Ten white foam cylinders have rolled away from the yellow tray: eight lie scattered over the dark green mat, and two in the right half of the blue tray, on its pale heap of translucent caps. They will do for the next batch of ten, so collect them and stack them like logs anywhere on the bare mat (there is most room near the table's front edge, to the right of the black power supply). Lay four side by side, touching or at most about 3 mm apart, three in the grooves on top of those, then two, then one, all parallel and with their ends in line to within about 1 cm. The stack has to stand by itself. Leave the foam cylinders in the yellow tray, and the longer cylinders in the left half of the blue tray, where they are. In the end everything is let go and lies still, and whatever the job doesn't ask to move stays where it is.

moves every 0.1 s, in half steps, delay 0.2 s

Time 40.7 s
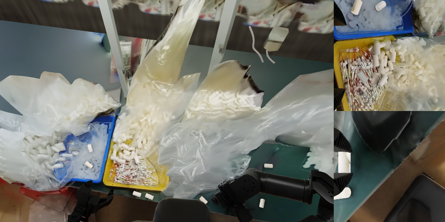C560 R562809305492599511416499446033e633709280 L429788319525556579595502468094e430751188

R500476502
R500476504
R500478504
R500478502
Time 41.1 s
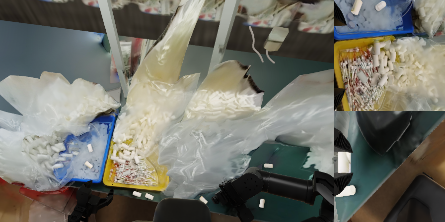C560 R562804305492599511416499446033e634707278 L429788319525556579595502468094e430751188

R500476502
R500476502
R500478504
R500478502
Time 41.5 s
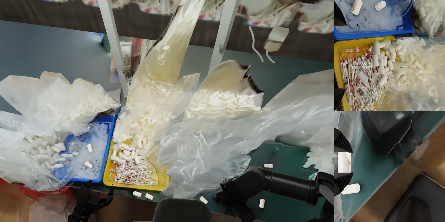C560 R562800305492599511416499446033e635706277 L429788319525556579595502468094e430751188

R500486504
R500494502
hold
hold
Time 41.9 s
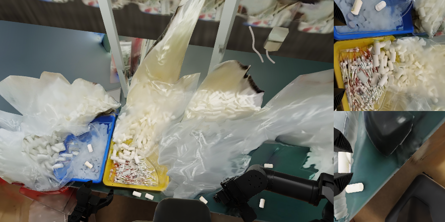C560 R562797305492599511416499446033e635705276 L429788319525556579595502468094e430751188

hold
R502500504500508502500e503502494
R513498513496524504500e510508477
R528498521489548509500e519516452
R546498536485574515500e525522427
R566500542484594520500e527528405
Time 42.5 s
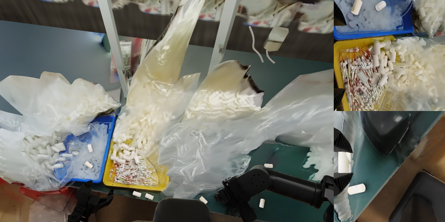C560 R563796306491599509410496457033e637706272 L429788319525556579595502468094e430751188

R590504541478606524500e521536387
R610508533473616529500e512542378
R631514521471624529500e499544369
R637520499467626535500e487550367
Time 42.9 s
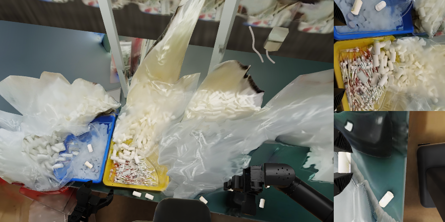C560 R577796313479598505406478525033e641713252 L429788319525556579595502468094e430751188

R638528474466622540500e473550370
R634536455466616542500e462550379
R616540436468604543500e453546392
R595540428472592543500e451540408
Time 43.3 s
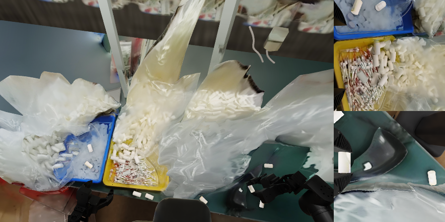C560 R604799312458590510468475592033e637722226 L429788319525556579595502468094e430751188

R572536433477574536500e455532428
R549530443483554528500e463524447
R527518465490532517500e477514470
R511508485497514506500e491504489
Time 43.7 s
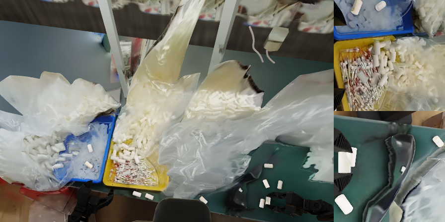C560 R621806299443579524531493595033e629730209 L429788319525556579595502468094e430751188

R504504498
hold
hold
hold
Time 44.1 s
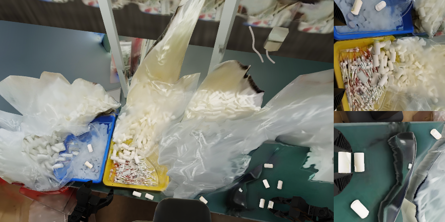C560 R623807296442576528541498591033e626731205 L429788319525556579595502468094e430751188

R498508500
R494514501
R492516503
R490516505
R490516505
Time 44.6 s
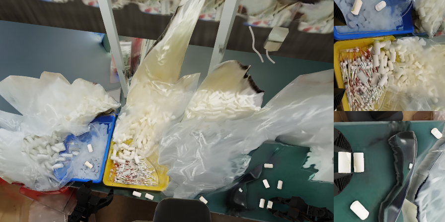C560 R622809296442576528541498591033e626731206 L429788319525556579595502468094e430751188

R490516503
R492512503
R494510503
R496506502500500500518
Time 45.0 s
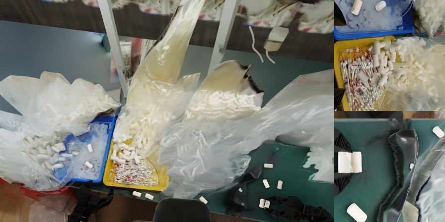C560 R620812297442576528541498591033e626732206 L429788319525556579595502468094e430751188

R496502502500500500518
R498500500500500500514
R500500500500500500505
R504494498
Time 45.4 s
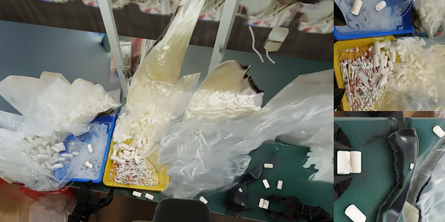C560 R620813297442576528541498591047e627732207 L429788319525556579595502468094e430751188

R510490495
R514484495
R515482492
R512478495500500498506
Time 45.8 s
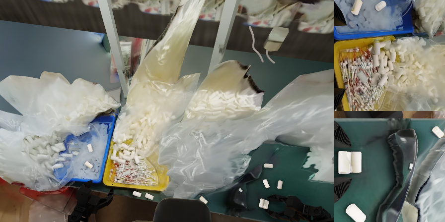C560 R621811297442576528541498591049e626732206 L429788319525556579595502468094e430751188

R510478495500500500506
R504484498500500500505
R502496498
hold
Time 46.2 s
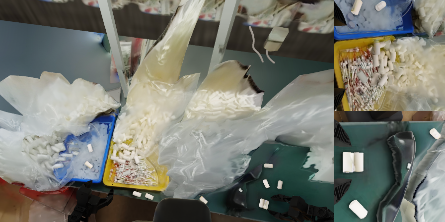C560 R623807296442576528541498591054e626731205 L429788319525556579595502468094e430751188

hold
hold
R504502504498496496500e507496509
R512502517497484488500e523488532
R520500536496470480500e544476562
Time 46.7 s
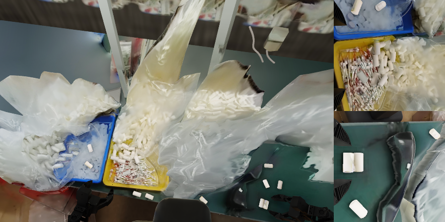C560 R623807296442577528541498591055e627730206 L429788319525556579595502468094e430751188

R523498554495458472500e555466589
R527498566495452466500e555458611
R523494574494448464500e546454622
R520490576494450464500e534454623
